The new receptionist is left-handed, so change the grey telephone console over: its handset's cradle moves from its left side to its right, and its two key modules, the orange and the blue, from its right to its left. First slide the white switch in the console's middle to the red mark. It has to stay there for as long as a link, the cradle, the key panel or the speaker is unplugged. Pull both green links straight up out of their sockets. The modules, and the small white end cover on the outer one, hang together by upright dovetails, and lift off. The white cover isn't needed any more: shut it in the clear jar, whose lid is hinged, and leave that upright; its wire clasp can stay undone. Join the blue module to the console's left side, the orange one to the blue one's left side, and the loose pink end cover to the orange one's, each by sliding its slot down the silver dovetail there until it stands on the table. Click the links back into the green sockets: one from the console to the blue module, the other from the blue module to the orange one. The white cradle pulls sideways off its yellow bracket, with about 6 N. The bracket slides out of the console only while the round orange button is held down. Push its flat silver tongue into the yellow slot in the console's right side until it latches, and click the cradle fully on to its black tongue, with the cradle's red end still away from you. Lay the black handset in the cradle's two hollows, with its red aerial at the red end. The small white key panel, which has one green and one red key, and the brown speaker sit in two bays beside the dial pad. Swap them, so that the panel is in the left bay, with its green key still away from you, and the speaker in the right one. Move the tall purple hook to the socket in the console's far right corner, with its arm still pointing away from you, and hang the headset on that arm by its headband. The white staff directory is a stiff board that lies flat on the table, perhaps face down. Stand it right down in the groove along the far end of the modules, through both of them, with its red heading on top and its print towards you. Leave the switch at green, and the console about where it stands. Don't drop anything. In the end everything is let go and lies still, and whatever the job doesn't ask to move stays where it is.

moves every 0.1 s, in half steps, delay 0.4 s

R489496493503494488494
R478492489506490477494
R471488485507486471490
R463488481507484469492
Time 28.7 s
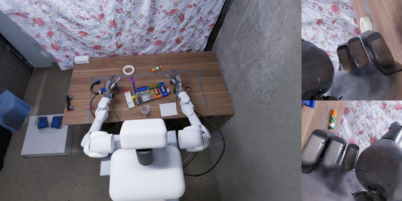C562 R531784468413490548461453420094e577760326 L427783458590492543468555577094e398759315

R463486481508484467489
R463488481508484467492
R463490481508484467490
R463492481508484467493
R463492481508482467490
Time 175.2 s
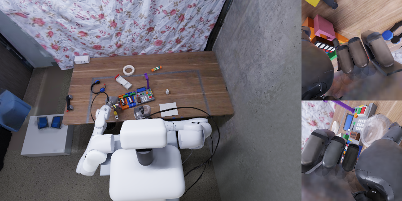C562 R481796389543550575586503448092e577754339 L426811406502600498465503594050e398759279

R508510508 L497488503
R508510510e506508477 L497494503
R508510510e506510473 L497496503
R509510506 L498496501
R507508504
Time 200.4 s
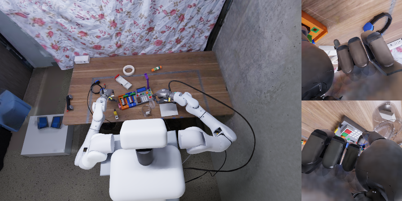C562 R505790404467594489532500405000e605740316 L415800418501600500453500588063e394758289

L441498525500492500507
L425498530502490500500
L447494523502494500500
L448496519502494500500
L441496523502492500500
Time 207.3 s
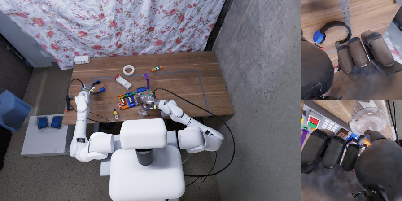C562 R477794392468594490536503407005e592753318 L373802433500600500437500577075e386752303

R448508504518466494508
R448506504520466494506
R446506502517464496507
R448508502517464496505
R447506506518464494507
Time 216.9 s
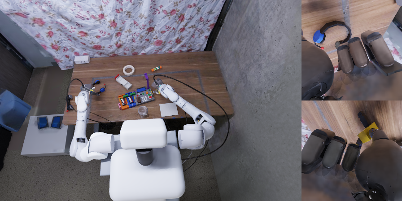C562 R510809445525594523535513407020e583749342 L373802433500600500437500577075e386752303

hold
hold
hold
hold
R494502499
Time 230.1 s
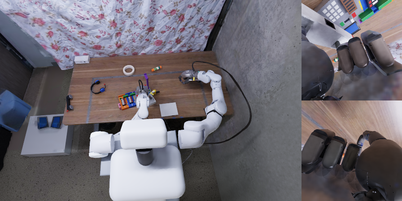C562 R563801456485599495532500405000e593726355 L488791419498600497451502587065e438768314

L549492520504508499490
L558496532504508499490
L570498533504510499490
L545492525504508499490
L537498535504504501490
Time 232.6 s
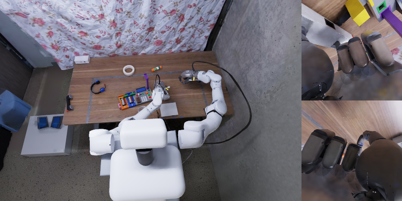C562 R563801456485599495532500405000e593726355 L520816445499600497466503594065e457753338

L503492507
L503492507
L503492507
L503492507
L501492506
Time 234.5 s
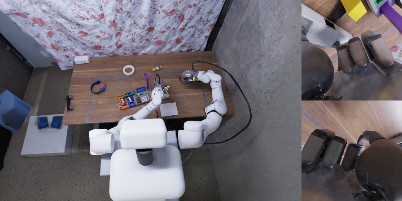C562 R563801456485599495532500405000e593726355 L520815448498600500468500595065e456752340

L491502494
L489502493e476504505
L491504494e480502506
L490500498
L489500493
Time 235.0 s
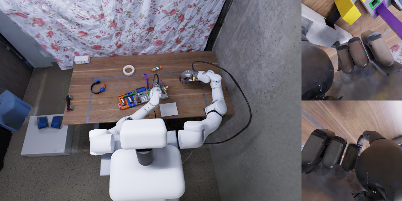C562 R563801456485599495532500405000e593726355 L517816447497600500470499595065e452754340

L489502493
L495504495
hold
hold
hold
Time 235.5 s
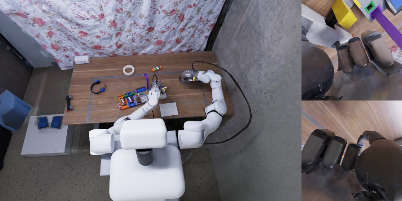C562 R563801456485599495532500405000e593726355 L515816446497600500470499595065e448755340

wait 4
L500500500500500500515
L500500500500500500515
L500500500500500500511
hold
hold
hold
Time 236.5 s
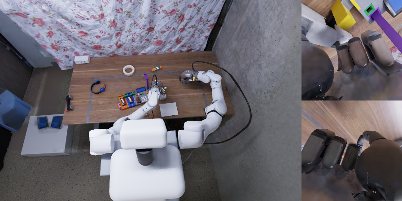C562 R563801456485599495532500405000e594726355 L514816446497600500470500596068e448755339

R476514490 L499480498
R451530482500502502500 L497458497
R454532477 L500456502
R455534473 L492464490502500499486
R448534475 L482470473502500499486
R440538474500502500500 L479474466502500500495
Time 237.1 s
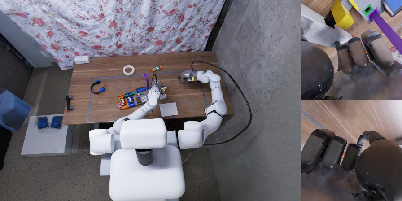C562 R560802456484599495531500405000e594728353 L514814445497600499470500595073e447755339

R439540471 L469480464502500500480
R437538471 L459482464502500499480
R437538473500500502500 L452488466502498499494
R440536474 L442496474504498499481
R443536472498502501500 L432502482504498499480
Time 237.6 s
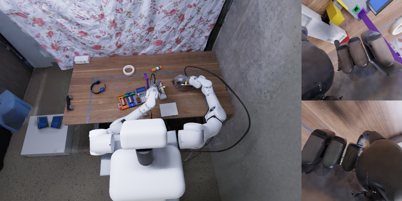C562 R547810451484599495529500404000e594735346 L510805441497600501470498595054e440758337

R450532476 L433506486502498500494
R471520483 L436510491502498499490
R490508491 L439514496502498499489
L441516496502498500500
L460510497
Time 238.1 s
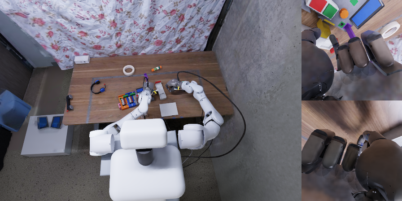C562 R533818446483598496528500404000e592741342 L496803435497600504469495595019e427762330

L469512499502498500496
L475514502
L477514503
L479510503
L481510504502500500500
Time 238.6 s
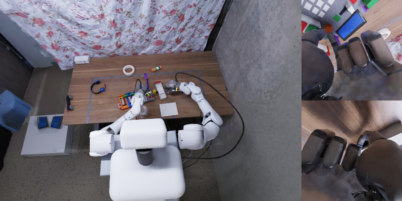C562 R530819445483598495528500404000e591743341 L483806434497600507468493595002e418763324

L483510502
L484510500
L484508500
L487506501
L494504501
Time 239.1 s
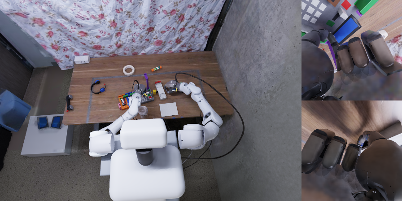C562 R530819445483598495528500404000e591743341 L479808435497600508468492594000e415763323

hold
hold
hold
L498508500
L498514500
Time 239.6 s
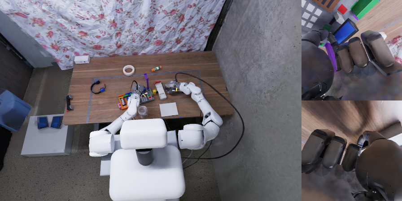C562 R530820445483598495528500404000e591743341 L477810435497600508468492594000e413763322

L499514498
L500514498500498498500
L502514500
L500514498
L500512498
L502514499
L502514499
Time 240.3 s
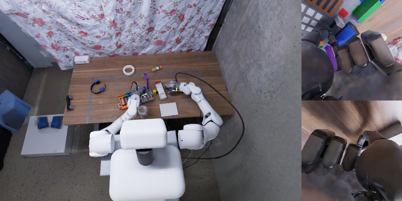C562 R530820445483598495528500404000e591743341 L476813435497600508467491594000e414764321

L502514499
L502514499
L500500500
L500500500500500500500
hold
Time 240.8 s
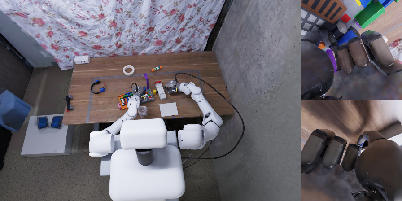C562 R530820445483598495528500404000e591743341 L476815435498600509467491594000e414764320

hold
L500502498
L501506496
L499510494
L499514494
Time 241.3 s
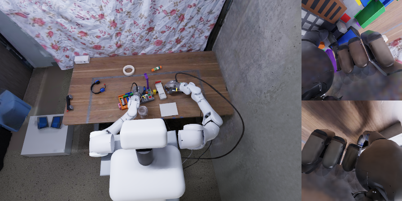C562 R530820445483598495528500404000e591743341 L476815436498600510467490594000e415764320

L498516491
L498516489
L498516489
L498516489
L498518489
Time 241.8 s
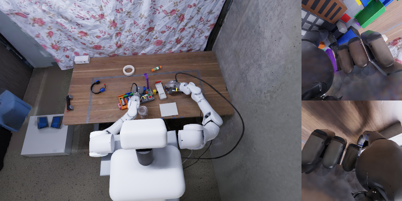C562 R530820445483598495528500404000e591743341 L476815436498599511467489594000e415764319

L498518489
L498518489
L498518489
L498518489
L498518489
L498520489
L498520489
L498520489
L498520489
L498520489
R494500499 L498520489
R488500497 L498520489
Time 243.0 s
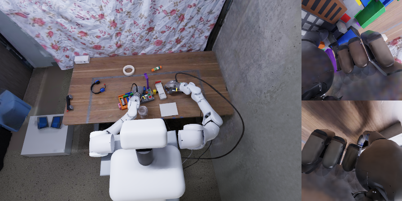C562 R530820445483598495528500404000e591743341 L476815436498599512467488594000e415764319

R487500495 L498520489
R485500494 L498518489
R485502494 L498518489
R488500497 L498518489
R488500497 L498518489
R484500496 L498518489
R481500493 L498518489
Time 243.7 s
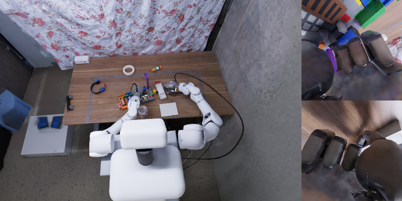C562 R528820444483598495528500404000e591743341 L476815436498599512467488594000e415764319

R479502493 L498516489
R481502493 L498516489
R481502492 L498516489
R480502491 L498518489
R476502490 L498520489
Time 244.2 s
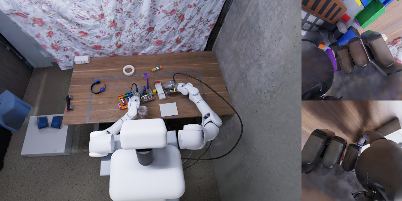C562 R526819444483598495528500404000e591744340 L476815436498599512467488594000e415764319

R472502487 L498520489
R472502487 L498520489
R472504487 L498520489
R474504488 L498520489
R476504488 L498520489
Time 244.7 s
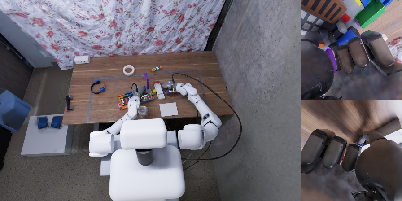C562 R524819443484599496527500404000e590745340 L476815436498599512467488594000e415764319

R473504485 L498518489
R478504487 L498518489
R488504489 L498518489
R503502497 L498518489
R507502497 L498518489
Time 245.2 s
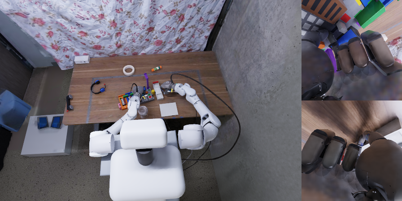C562 R521819443484599496526500404000e589746339 L476815436498599512467488594000e415764319

R504502499 L498520489
L498520489
L498520489
L498520489
L498518489
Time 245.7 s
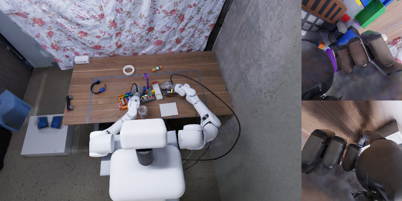C562 R521820442483598495528500404000e590746339 L476815436498599512467488594000e415764319

L499518487
L499518487
L498518489
R502480500 L498498491
R506460501 L499480494
R509446506 L497460495498500500514
R511446507 L498442501502500500509
R505468503 L484442488500500498527
R503488503 L477444474499498498524
L467468464496498499536
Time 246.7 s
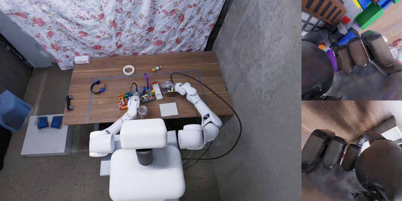C562 R521815441483598494529499404000e591745339 L476814434498600508467491594001e414764319

L474486463495498497527
L473498465494498499512
L481498475496500499500
L486504482496500499505
L487508487496498499505
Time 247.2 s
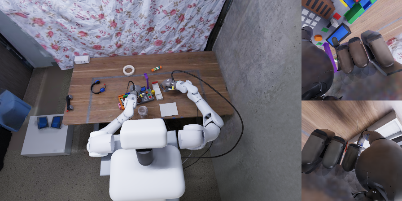C562 R522810442483598495528500404000e593743339 L471803429499600506466494594048e408763317

L491508488
L492506490
L492506490
L492508492498500500500
L492508490
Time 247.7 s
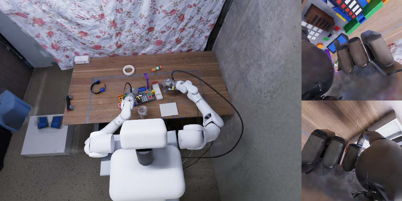C562 R522810442483598495528500404000e593743339 L467805423499600502465498594058e403762313

L495502495
L499500498
hold
hold
hold
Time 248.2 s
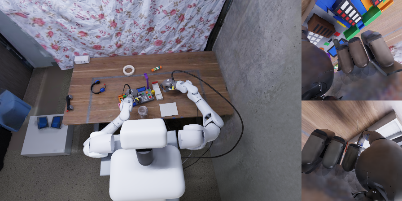C562 R522810442483598495528500404000e593743339 L465807420499600500465499594058e402762311

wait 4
L500510502500498500500
L500518502
L500522498498498500500
L503518497
L504516499
L504518499
L503518497
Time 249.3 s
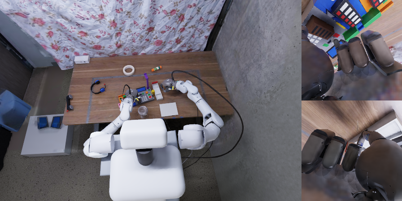C562 R522810442483598495528500404000e593743339 L464808421499600501464499593058e402762311

L503514497
L505512497
L504508499
L505504497
L502502499500500498460
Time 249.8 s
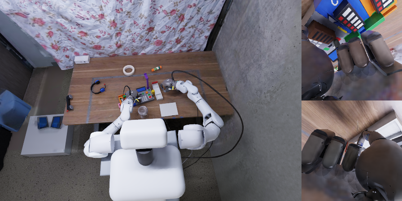C562 R522810442483598495528500404000e593743339 L464812421500600501464499593058e403763310

L502502499500500498460
L502502499500500500460
L502500499498500500460
L502500499498500500460
L500502500
